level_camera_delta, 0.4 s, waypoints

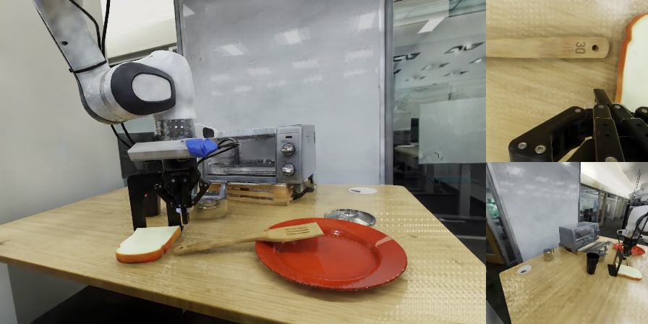R -141 188 517, 0 100 -1, -100 0 6, 0. Camera 246, -1 13 99, 100 7 0

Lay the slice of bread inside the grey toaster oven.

R501534500500501500501
